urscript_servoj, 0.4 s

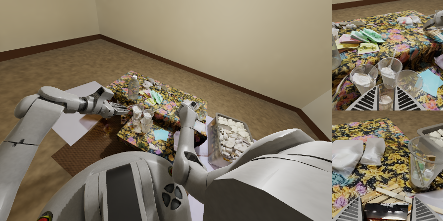R joints -42 8 30 -99 17 -44 -46, 500 -588 131, 34 -67 -66, -89 -46 1, 75. L joints 36 15 21 -107 13 47 -61, 538 -76 249, 32 -75 -58, -92 -39 0, 22. Base. Head -26 48. Camera 45 -1 767, 59 -43 -68, -37 -90 24
servoj([-0.7330, 0.1476, 0.5190, -1.7200, 0.2927, -0.7729, -0.8022]) # right
rq_move(96) # right
servoj([0.6339, 0.2594, 0.3605, -1.8730, 0.2351, 0.8180, -1.0659]) # left
rq_move(208) # left
set_base([0.000, 0.000, 0.0000])
set_head([-0.4555, 0.8310])

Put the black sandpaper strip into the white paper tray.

servoj([-0.7340, 0.1451, 0.5170, -1.7192, 0.2979, -0.7718, -0.8052]) # right
rq_move(93) # right
servoj([0.6149, 0.3094, 0.3727, -1.8777, 0.1613, 0.8235, -1.0345]) # left
rq_move(204) # left
set_base([0.000, 0.000, -0.0002])
